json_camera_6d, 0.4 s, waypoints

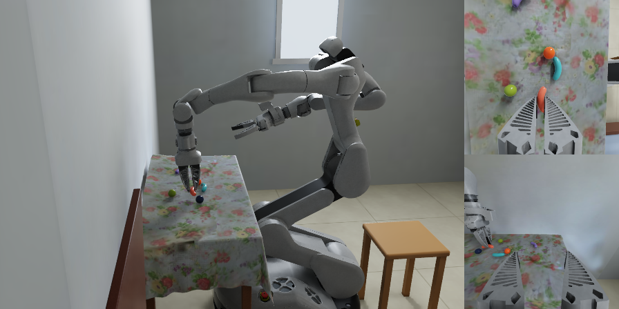R 15 -104 2151, -93 37 3, -11 -35 93, 119. L -164 137 1862, 7 92 39, 99 -10 6, 18. Camera 811, 0 -94 -34
{"right": {"position": [0.015, -0.104, 2.151], "rotation": [-0.352, -0.860, -0.368, -0.107, -0.354, 0.929], "gripper": 0.119}, "left": {"position": [-0.164, 0.137, 1.862], "rotation": [-0.094, -0.385, 0.918, 0.993, -0.103, 0.059], "gripper": 0.018}}

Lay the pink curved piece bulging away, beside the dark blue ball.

{"right": {"position": [0.015, -0.104, 2.151], "rotation": [-0.352, -0.860, -0.368, -0.107, -0.354, 0.929], "gripper": 0.119}, "left": {"position": [-0.164, 0.149, 1.867], "rotation": [-0.088, -0.385, 0.919, 0.994, -0.099, 0.054], "gripper": 0.017}}
